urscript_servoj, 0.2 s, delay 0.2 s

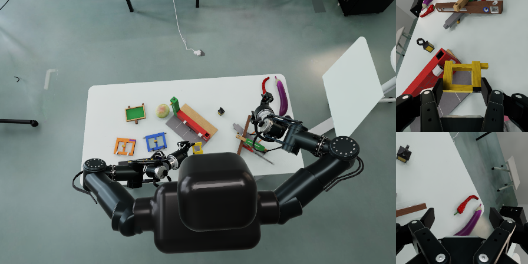R joints 89 -56 -15 110 73 -44 26, 459 -292 224, 71 -9 -70, 60 -46 66, 87. L joints -45 32 6 -111 -25 26 -19, 289 26 89, 47 -62 -63, -84 -10 -53, 59. Camera 9 17 1214, 31 -1 -95, -7 -100 -1
servoj([1.5558, -0.9769, -0.2620, 1.9272, 1.2716, -0.7743, 0.4609]) # right
rq_move(0) # right
servoj([-0.7882, 0.5501, 0.0989, -1.9447, -0.4388, 0.4453, -0.3275]) # left
rq_move(82) # left

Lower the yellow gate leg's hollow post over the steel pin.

servoj([-0.9289, 0.6240, 0.2296, -1.9191, -0.1964, 0.3641, -0.2711]) # left
rq_move(199) # left
